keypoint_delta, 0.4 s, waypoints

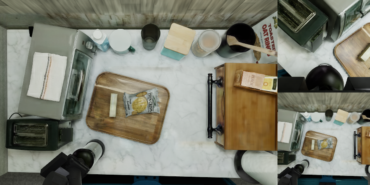R -249 820 -258, -33 86 39, 77 0 64, 21. Camera 1059, -1 100 4, 100 1 0

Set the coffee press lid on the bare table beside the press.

R502491498513504503498503490
